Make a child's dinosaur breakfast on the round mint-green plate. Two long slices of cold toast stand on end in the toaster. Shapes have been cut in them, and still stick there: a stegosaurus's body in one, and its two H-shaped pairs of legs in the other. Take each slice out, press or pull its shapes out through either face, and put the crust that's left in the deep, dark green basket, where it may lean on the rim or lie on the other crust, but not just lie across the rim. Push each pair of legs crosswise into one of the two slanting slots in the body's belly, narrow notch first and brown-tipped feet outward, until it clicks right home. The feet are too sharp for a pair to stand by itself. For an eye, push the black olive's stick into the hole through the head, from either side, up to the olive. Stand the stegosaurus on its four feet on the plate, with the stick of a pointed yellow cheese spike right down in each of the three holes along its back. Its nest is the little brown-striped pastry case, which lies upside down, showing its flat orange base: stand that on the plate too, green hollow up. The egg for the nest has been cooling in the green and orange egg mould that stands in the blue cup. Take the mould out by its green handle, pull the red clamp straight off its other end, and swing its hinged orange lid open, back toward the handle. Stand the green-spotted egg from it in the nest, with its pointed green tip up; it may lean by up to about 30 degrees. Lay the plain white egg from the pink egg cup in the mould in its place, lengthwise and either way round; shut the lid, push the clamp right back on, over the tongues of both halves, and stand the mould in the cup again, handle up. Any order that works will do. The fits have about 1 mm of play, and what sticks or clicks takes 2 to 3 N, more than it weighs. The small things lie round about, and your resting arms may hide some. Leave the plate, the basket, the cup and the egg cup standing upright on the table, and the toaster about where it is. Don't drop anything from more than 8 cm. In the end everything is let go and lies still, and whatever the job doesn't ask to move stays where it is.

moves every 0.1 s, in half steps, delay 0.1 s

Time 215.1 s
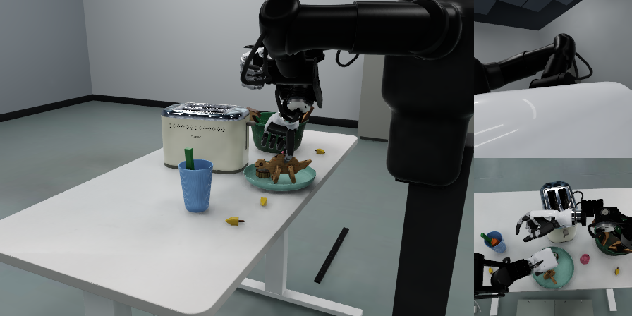C518 R519529521518472406407527474033e596516597 L536593534519598500494501600010e521505455

L500510500
L503506501
L501506502
L500506500500500500534
L500502500500500500534
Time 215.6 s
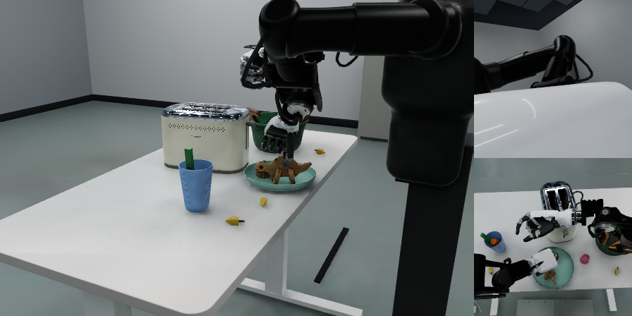C518 R519529521518472406407527474033e596516597 L536595535519598500494501600013e521506456

L502502499500500500523
L500502500500500500505
hold
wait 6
R496492505490504498500 L500490500
R492484506479506495500 L500482500
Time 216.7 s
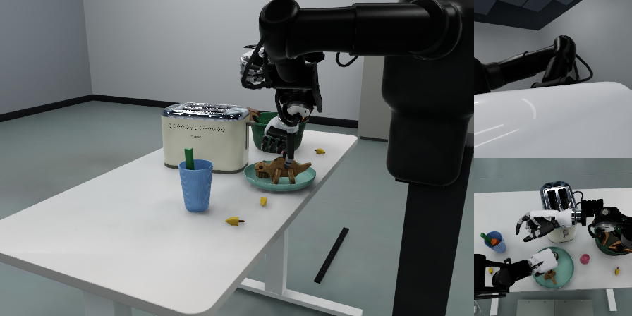C518 R519528521518471406407527474033e596517597 L536595535519598500494501600034e521506456

R487474514461512491500 L500470500
R483466516450514488500 L500464500
R489472517450516488500 L498464501
R491472516451516490500 L498468501
R494476523450518490500 L499474498
